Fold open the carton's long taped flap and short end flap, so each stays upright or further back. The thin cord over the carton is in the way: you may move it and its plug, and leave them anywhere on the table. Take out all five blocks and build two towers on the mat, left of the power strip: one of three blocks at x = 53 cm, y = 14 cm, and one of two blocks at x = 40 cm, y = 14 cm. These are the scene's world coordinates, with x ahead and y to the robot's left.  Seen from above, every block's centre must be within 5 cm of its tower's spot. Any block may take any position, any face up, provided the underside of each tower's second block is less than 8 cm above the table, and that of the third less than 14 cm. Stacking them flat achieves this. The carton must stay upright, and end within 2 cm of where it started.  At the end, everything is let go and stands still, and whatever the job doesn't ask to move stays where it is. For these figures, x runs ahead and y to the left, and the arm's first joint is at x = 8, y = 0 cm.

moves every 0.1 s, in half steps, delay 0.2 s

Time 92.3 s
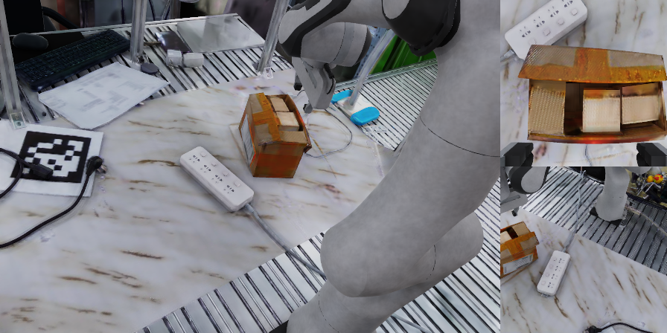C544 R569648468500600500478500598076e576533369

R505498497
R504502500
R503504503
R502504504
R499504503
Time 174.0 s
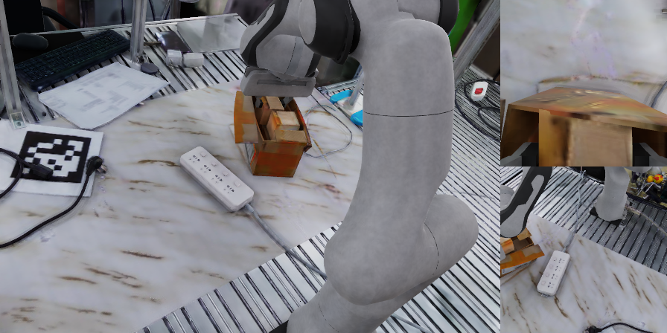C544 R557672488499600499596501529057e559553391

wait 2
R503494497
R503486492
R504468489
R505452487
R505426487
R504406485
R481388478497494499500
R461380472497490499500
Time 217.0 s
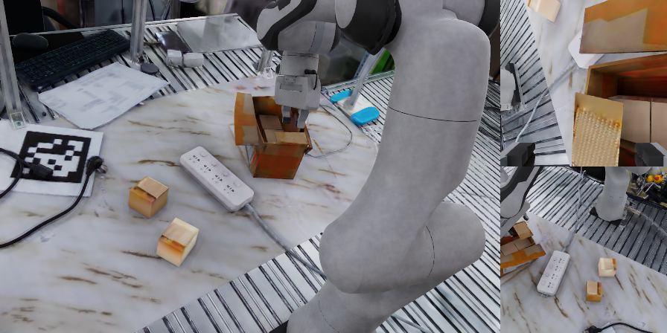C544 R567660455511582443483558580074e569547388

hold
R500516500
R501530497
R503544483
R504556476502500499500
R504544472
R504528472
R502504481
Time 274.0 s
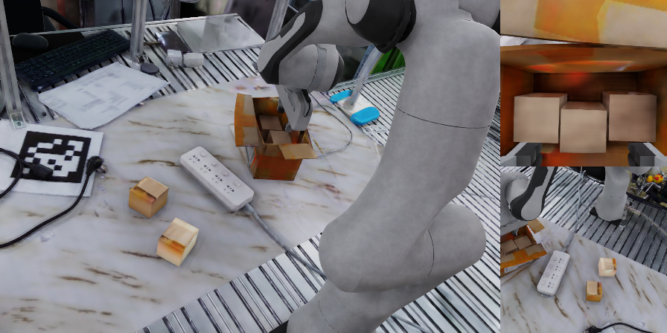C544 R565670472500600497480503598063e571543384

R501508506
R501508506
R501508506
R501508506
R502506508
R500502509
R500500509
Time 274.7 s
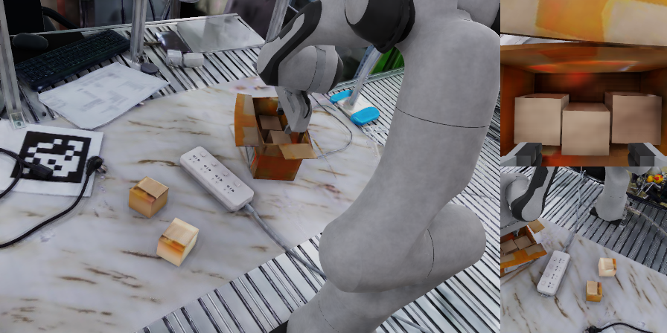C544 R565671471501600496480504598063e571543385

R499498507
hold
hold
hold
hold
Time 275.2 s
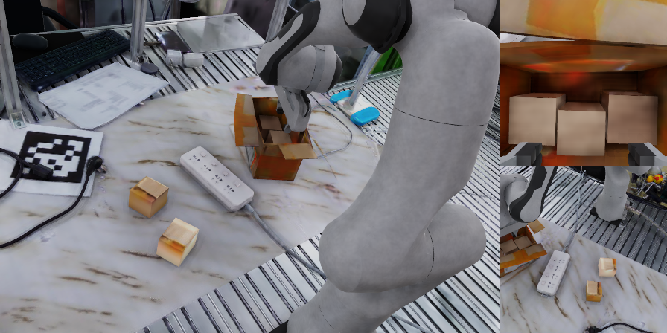C544 R565671473501600497480503598063e570544385

hold
R492494477483502497500
R483490459468502493500
R477484445456502491500
R470480444454502490500
R477498451453500498500
R488516459456498505500
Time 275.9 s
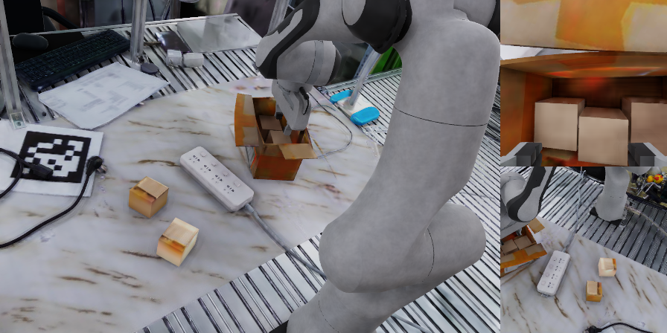C544 R563670465503597477481523595063e570545386

R495524476470500507500
R504534489479500507500
R505534497488500508500
R502524499493500508500
R499518503496500506500
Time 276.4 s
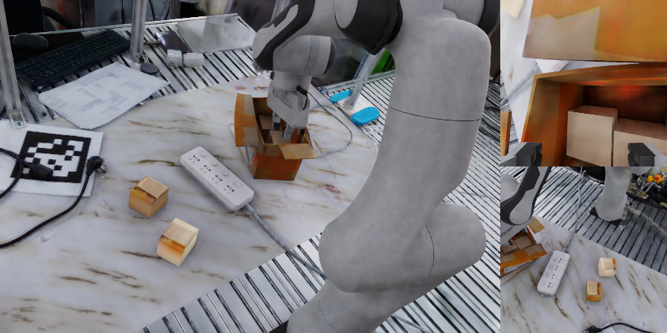C544 R564673459504591459480541589063e569547389

R497512503498502505500
R495508503
R497510503500500504500
R499514503
R499512503
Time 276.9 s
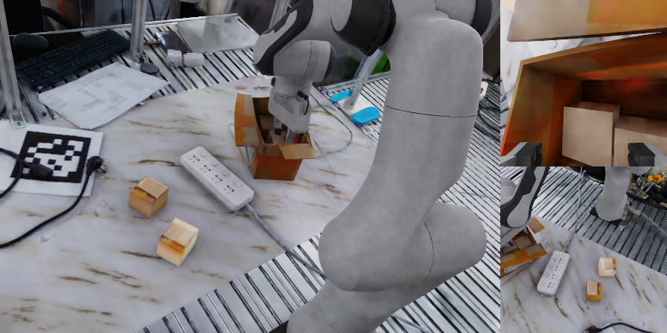C544 R565676460504590458481542588063e569550391

R497514503501500506500
R494514505500500509500
R494512505501500511500
R492508506501500511500
R489506505502502508500
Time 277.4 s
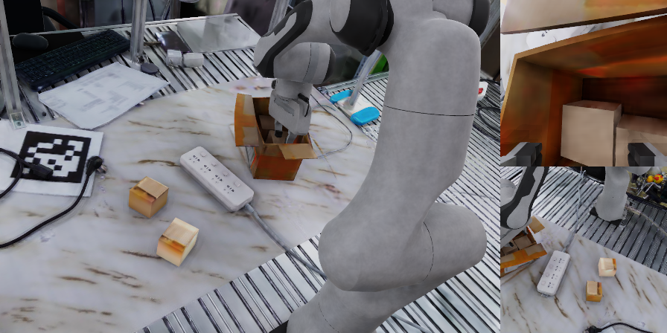C544 R566677459504590457481543588063e569550392

R487504506502502508500
R486502504502502508500
R488502503501500506500
R495504503
hold
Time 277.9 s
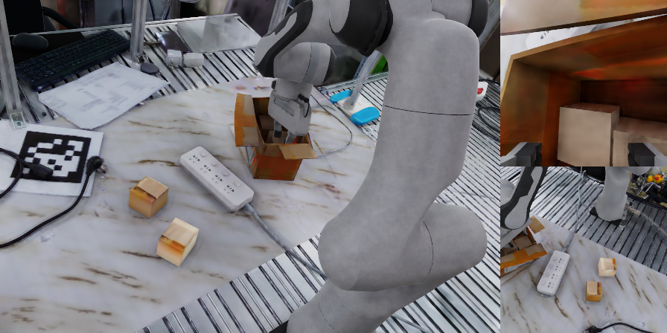C544 R565678460501590456480543588063e569551393

hold
hold
R500504500
R500508500
R500512500
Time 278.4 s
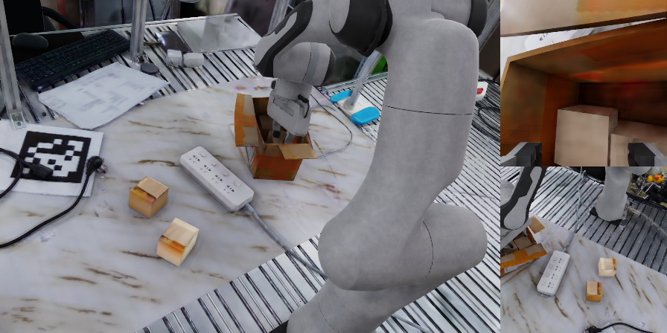C544 R565678460501590457479543588063e570551393

R500514500
R500516500
R500516500
R500516500
R500520500
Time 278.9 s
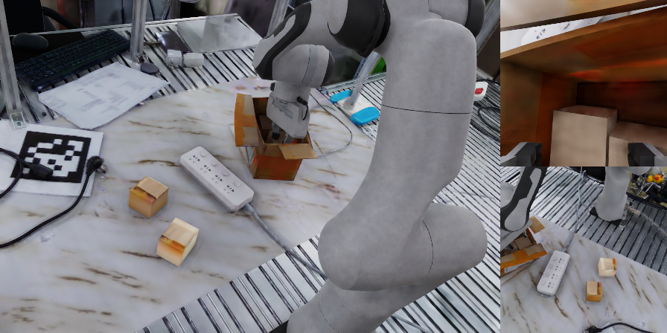C544 R565680460501590457479542588063e569552394

R500520500
R500520500
R500520500
R500520500
R500520500
R500520500
R500520500
R500520500
R500520500
R500520500
R500520500
R500520500
R500520500
R497520499
R495520498
R490520498
R488520497
R485520496
R480520496
R478520495
R475520494
R474522492
R474522492
R475522489
R475522489
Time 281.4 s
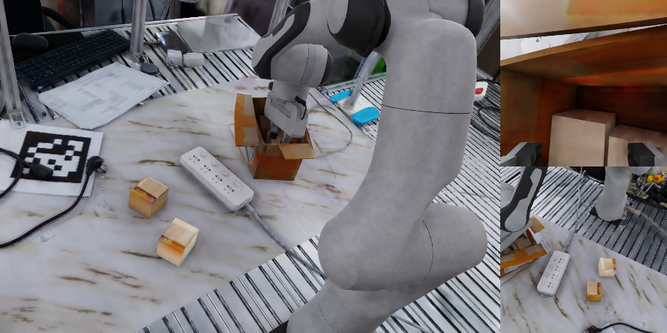C544 R563680460500590457478542588063e569552394

R477522489
R479522488
R483522488
R485520487499504494500
R485520487499504494500
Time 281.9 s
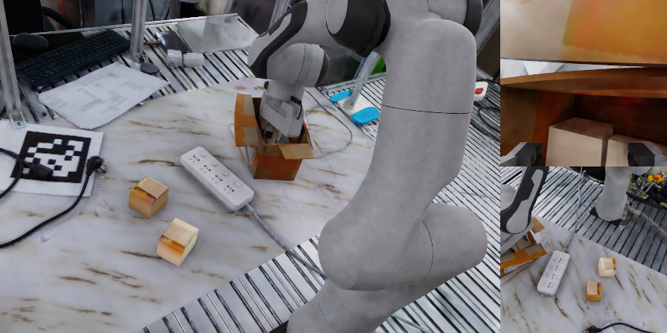C544 R560680460499590457477541588063e569552394

R487518486499504494500
R491518486499504494500
R497516488499504494500
R499514489499504494500
R503514488499504494500
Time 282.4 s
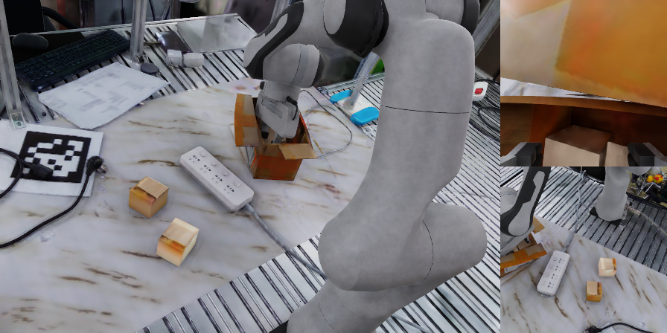C544 R557681460499590457476541588063e568553394

R503514488499504494500
R504514489499504494500
R504512489499504494500
R506512489499504494500
R506512489499504494500
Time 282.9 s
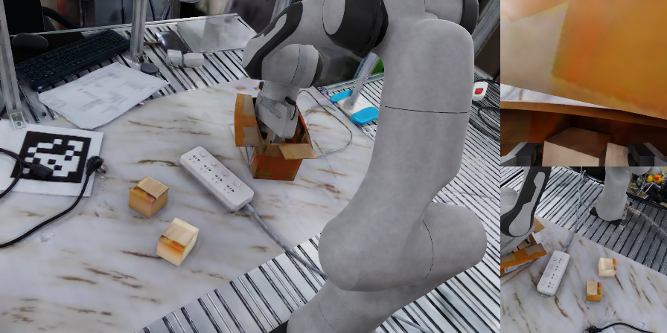C544 R557681460499591458477541588063e568553394

R506512489499502494500
R506512489499502494500
R506512489499502494500
R506512489499502494500
R506512489499502494500
R504510489499502494500
R503508488499502494500
R503508488499502494500
R501506488497502495500
R501504488497502495500
R503504488497502495500
R503504488497502495500
R503504488497502495500
R503504488497502495500
R504504489497504495500
R504504489
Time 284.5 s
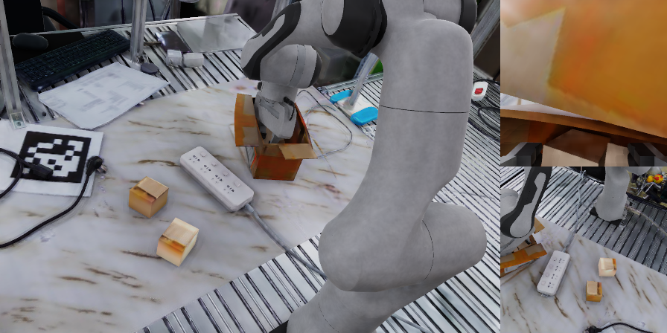C544 R556681459499591458477541588063e567553394

R507504490
R509502491
R510500493
R511500495
R508496498
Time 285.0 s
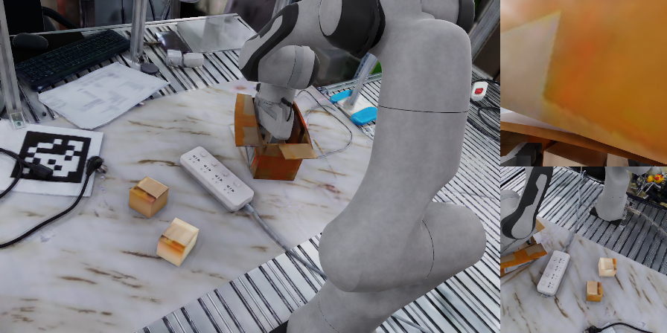C544 R555682458500590457480542588063e567553394

R501492502
R494486507
R492484506
R492484506
R494484507
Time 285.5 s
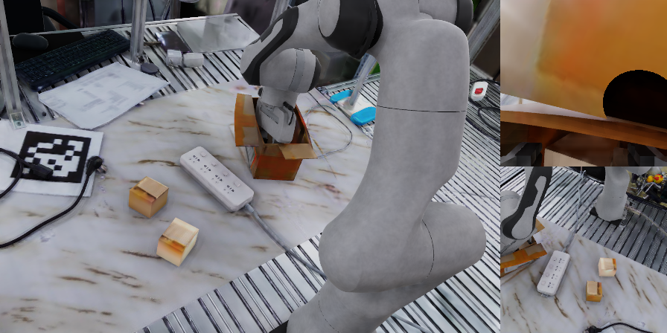C544 R557684457501590456481544588063e566554395

R496486506
R499488503
R502492499
R503496497
R503500497
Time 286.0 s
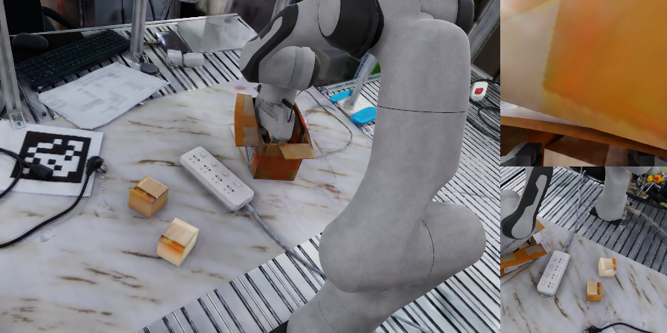C544 R556682459500590457480542588063e566553394

R504502494
R504502494
R506502495
R509504496
R513504499
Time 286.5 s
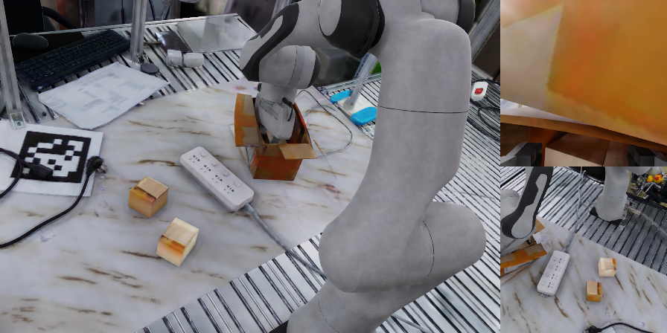C544 R556682458500590457480542588063e566553394

R515506500
R515506500
R515508500
R516508501
R516510501
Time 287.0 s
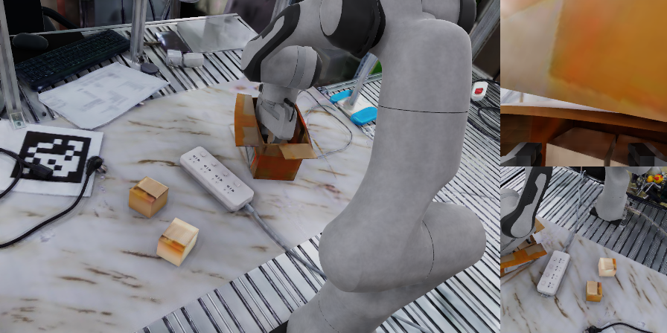C544 R557682458501590457480542588063e567553394

R513510500
R511510499
R509508500
R509508500
R507508501
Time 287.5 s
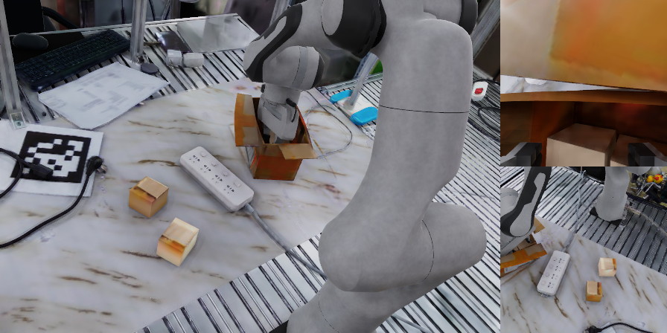C544 R558682459500590457481543588063e567553394

R507508501
R504508500
R503508501
R501508502
R499506503
R499506503
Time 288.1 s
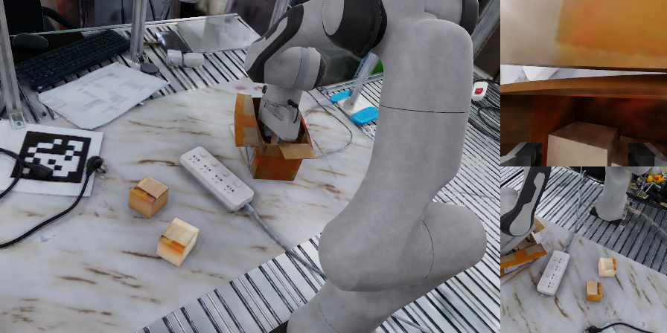C544 R560682458500590456480543588063e568553394

R498504505
R498502505
R498500505
R498500505
R498500505
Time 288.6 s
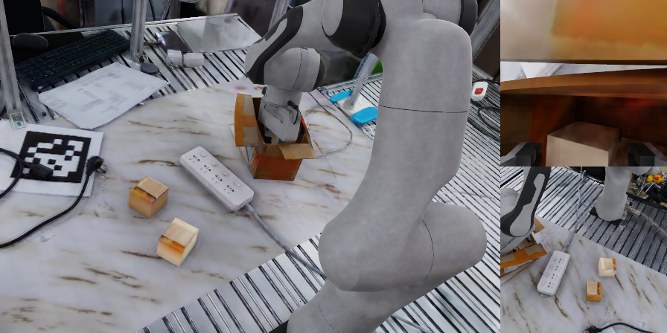C544 R560683458500590456480543588063e568553395

R497500503
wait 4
R499494503
R499490503501498502500
R501484502
R501480502
R502474499499500503500
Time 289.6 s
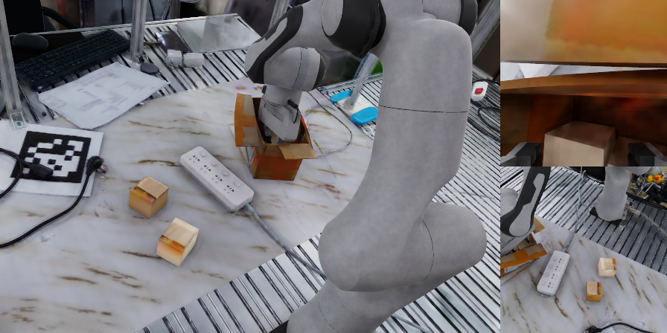C544 R560683459500590457479542588063e568553395

R503468497
R498456492
R493444490
R491432489498502501500
R488424488502502499500
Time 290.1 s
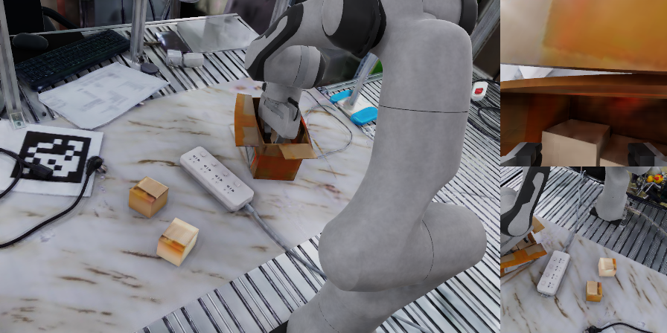C544 R559681461500591458478541589063e568552394

R496428500516502492500
R505436511528504485500
R515456517538506487500
R522472514539506493500
R525484506535506499500
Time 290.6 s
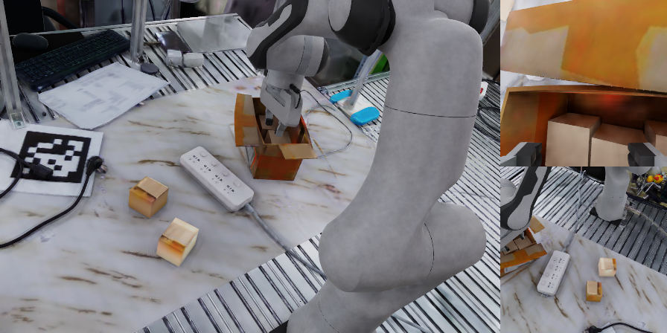C544 R559672467503595469479531593063e568549390

R523488492522506499500
R522488490518504501500
R517486490516504501500
R515484493517502503500
R516484491515502504500
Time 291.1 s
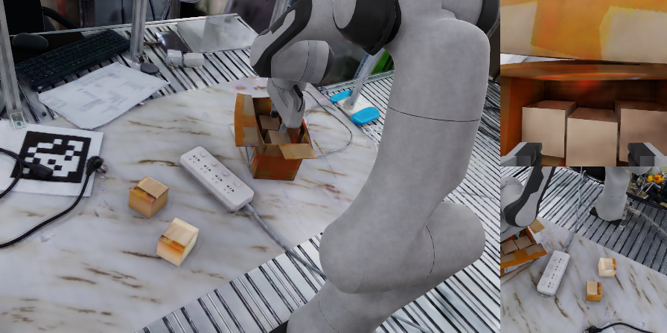C544 R562673472503599485480515597063e569547388

R516484491515502504500
R517484490513502505500
R517482490513502505500
R513482485509502505500
R509480481504502505500
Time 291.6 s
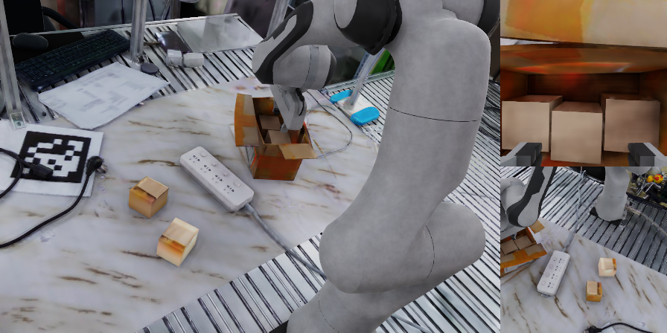C544 R564674475503600495480506598063e569547388

R506480475
R504480476
R504480476
R504482476
R503482477
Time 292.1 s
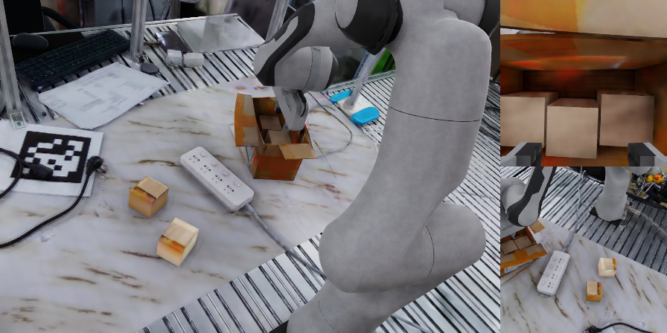C544 R564673475503600496480504598063e570546387

R502486481
R499492487
R496498495
R496504502
R496508506
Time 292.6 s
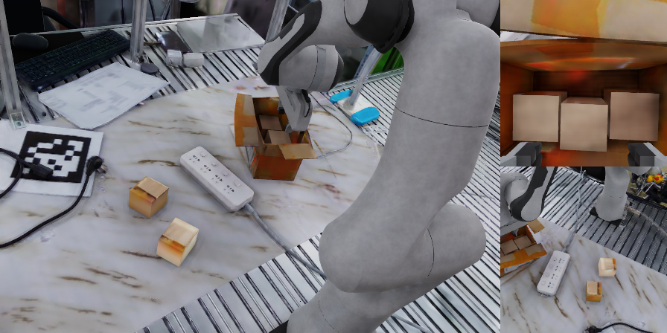C544 R565670472501600497481504598063e571543384

R496508506
R499508507
R499508507
R501508506
R501508506
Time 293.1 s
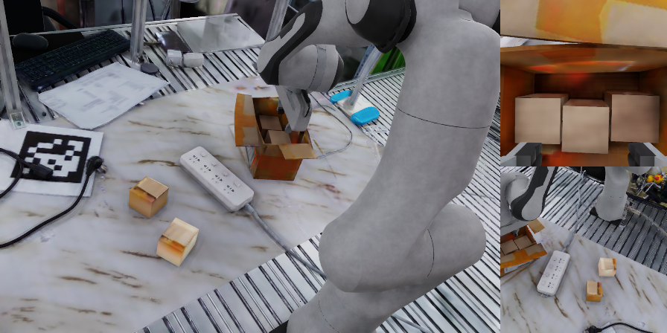C544 R565670471501600497481503598063e571543384

R501508506
R499508507
R499506507
R499502507
R499500507
R498498505
hold
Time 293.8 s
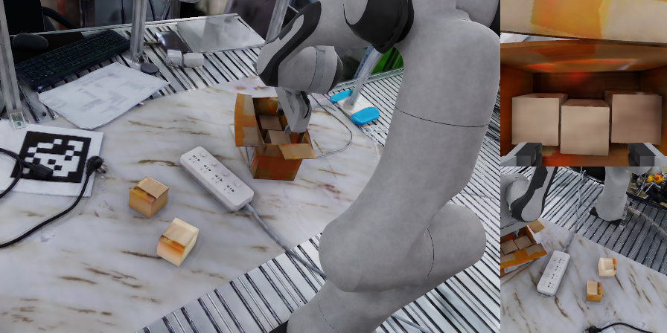C544 R565671472501600497481504598063e571544385

hold
hold
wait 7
R492494477483500497500
R483488459469500495500
R476482447456500491500
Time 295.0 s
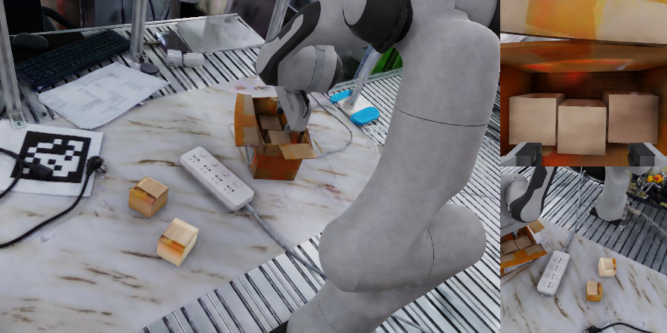C544 R565672472501600495481505598063e570544385

R472478445454500490500
R483496453454500497500
R494514463457500502500
R504524480470502503500
R515536495481502502500
